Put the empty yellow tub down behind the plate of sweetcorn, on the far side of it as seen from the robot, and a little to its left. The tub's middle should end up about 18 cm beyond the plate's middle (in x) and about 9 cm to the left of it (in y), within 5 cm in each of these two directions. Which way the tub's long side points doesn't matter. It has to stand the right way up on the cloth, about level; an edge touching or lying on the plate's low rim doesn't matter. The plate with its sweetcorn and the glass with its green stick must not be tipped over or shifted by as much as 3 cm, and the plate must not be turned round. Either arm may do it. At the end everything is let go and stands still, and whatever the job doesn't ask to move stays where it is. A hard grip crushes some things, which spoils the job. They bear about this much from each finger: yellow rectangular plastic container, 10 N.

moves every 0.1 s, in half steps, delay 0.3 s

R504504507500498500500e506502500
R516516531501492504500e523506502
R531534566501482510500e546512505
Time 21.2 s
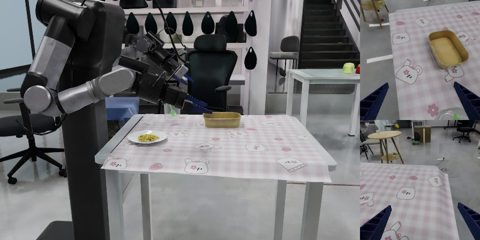C515 R527564515596528506506499400104e396553503 L515564650577557471467497406103e399538678

R541546602500472513500e567516511
R547554634497464515500e586516513
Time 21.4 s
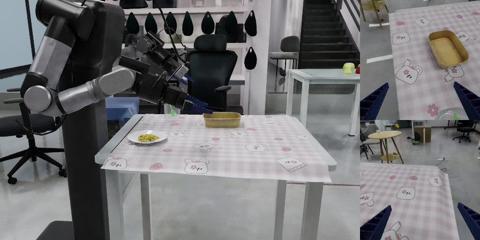C515 R528565516595529507507499400104e397553503 L515564650577557471467497406103e399538678

R545554662493454517500e602512517
R536550686490446516500e615504522
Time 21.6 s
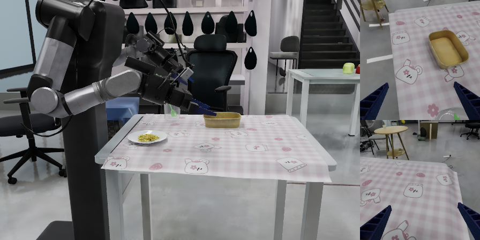C515 R531569524593533514515499401104e402555504 L515564650577557471467497406103e399538678

R524544696486440515500e623494529
R507538698479434513500e627482533
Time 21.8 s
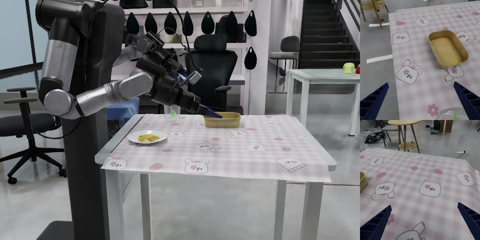C515 R536574539588538526529499404104e411556505 L515564650577557471467497406103e399538678

R489534686475432511500e626470539
R474530668471432509500e619460543
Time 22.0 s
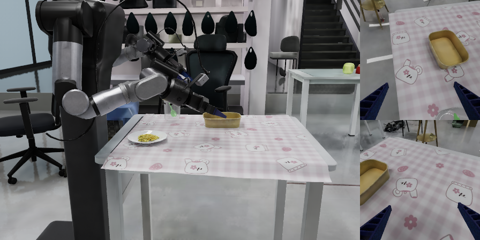C515 R539581563576546546553497415104e426556508 L515564650577557471467497406103e399538678

R466526641467434505500e610450545
R464522611467438502500e597446545
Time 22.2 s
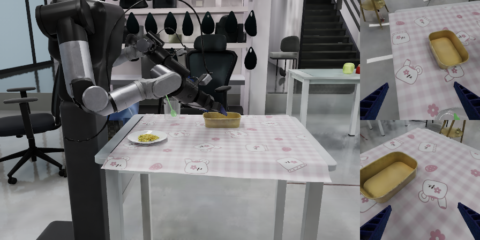C515 R539583578565552556568494427104e436554511 L515564650577557471467497406103e399538678

R463520580467446502500e582444543
R469516553469454501500e567446540
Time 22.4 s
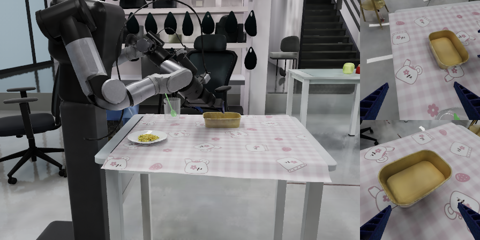C515 R535586594549560564584489446104e447550515 L515564650577557471467497406103e399538678

R478510535475462498500e551452535
R486508520480474499500e535464525
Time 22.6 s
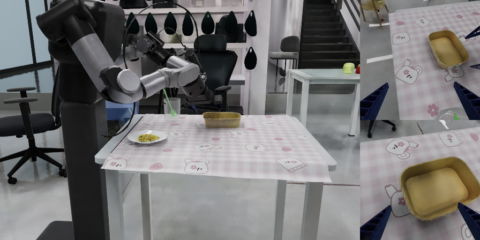C515 R531588605534568565593484467104e457544520 L515564650577557471467497406103e399538678

R491504508487484500500e522478516
R495502504496494501500e508490506
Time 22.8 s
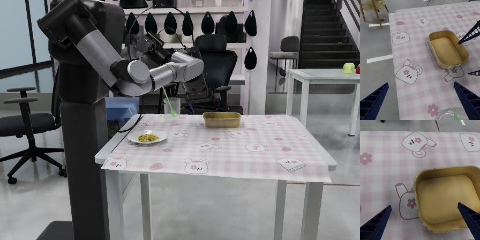C515 R528590610524574563597482484104e463539523 L515564650577557471467497406103e399538678

hold
hold
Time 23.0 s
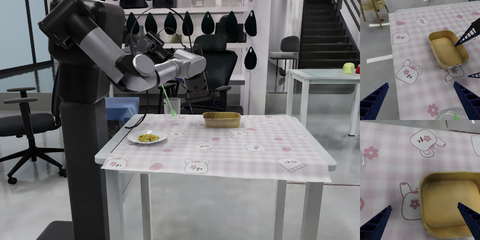C515 R527590611519578559598481495104e466536526 L515564650577557471467497406103e399538678

hold
hold
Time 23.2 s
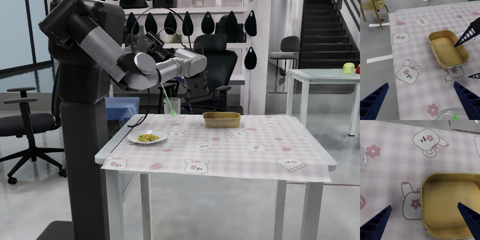C515 R527590611518578559598481495104e467535526 L515564650577557471467497406103e399538678

R495508504499502498460
R494516508499502498460
R495522510500500500460
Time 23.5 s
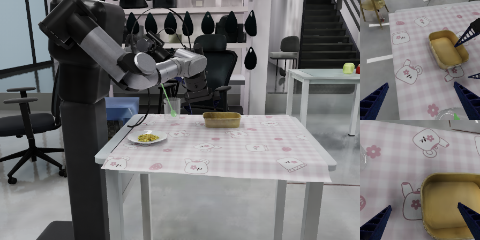C515 R527590611518578559598481495104e467535526 L515564650577557471467497406103e399538678

R501524504500500500460e510488494
R503528500500500500470e514484488
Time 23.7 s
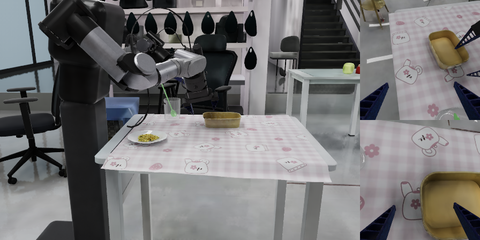C515 R527591612519579559598480494081e467535526 L515564650577557471467497406103e399538678

R506528495499500498486
R505528496
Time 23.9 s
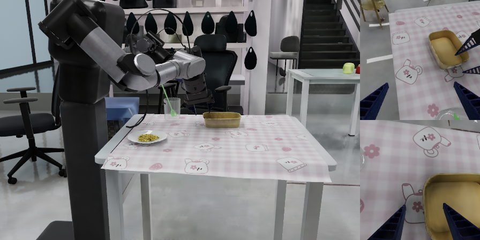C515 R526593613519578559598481494051e467536527 L515564650577557471467497406103e399538678

R504528499
R501524502e508490503
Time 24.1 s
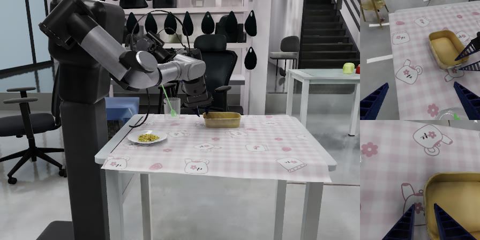C515 R527597613520578559598480493029e468534526 L515564650577557471467497406103e399538678

R500518500e511486498
R505510496497500500476
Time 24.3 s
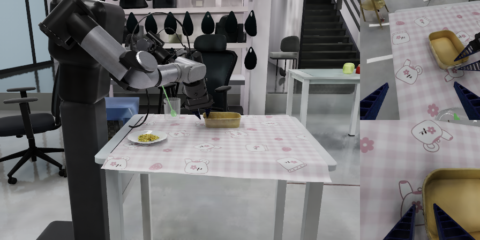C515 R528599612520578559598480493029e468534526 L515564650577557471467497406103e399538678

R502504499498500501477
R500500500500500500488
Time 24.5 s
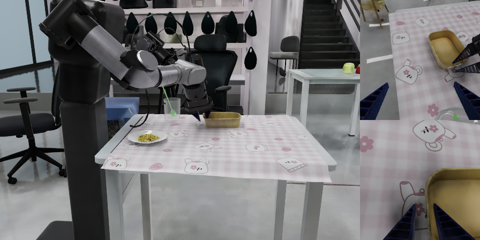C515 R527601613519578560598481493029e468534527 L515564650577557471467497406103e399538678

hold
hold
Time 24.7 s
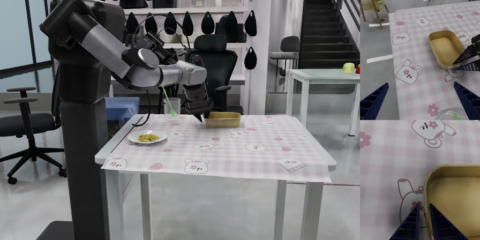C515 R528602612519579559598481493011e469533526 L515564650577557471467497406103e399538678

hold
R500496500
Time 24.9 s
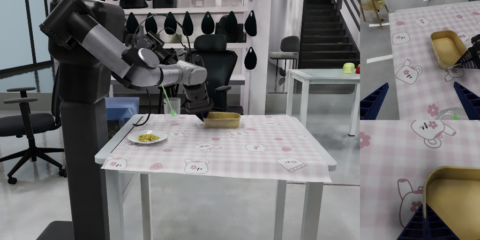C515 R528602612519579559598481493004e469533526 L515564650577557471467497406103e399538678

R500492500
R500486500
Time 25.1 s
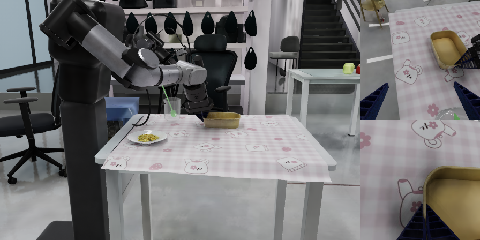C515 R528602612519579559598481493004e469533526 L515564650577557471467497406103e399538678

R501478502
R503472500e517478486
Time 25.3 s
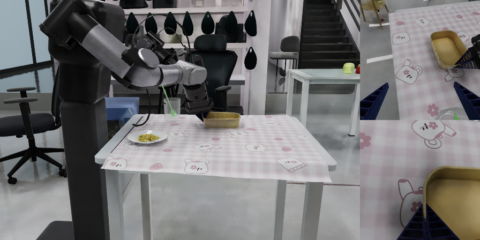C515 R528602612519579559598481493004e469533526 L515564650577557471467497406103e399538678

R503468500e518474484
R503472500
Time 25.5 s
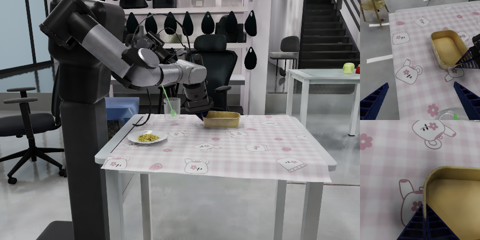C515 R527600612519579559598481493004e469532526 L515564650577557471467497406103e399538678

R498472504
R500470500
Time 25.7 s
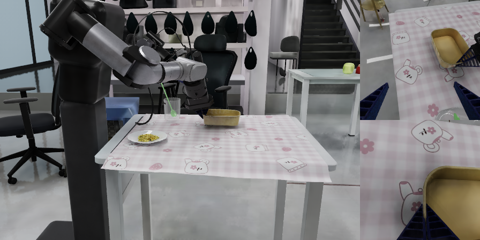C515 R528597612520579559598481493004e471530524 L515564650577557471467497406103e399538678

R501468502
R503478503
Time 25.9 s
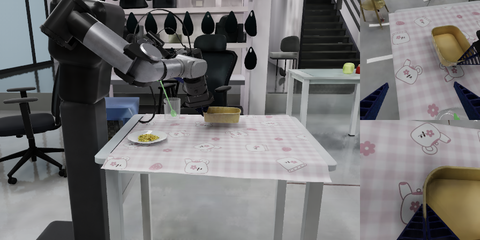C515 R527594612519579558598481493004e472528523 L515564650577557471467497406103e399538678

R501490502e509486495
Re506488495
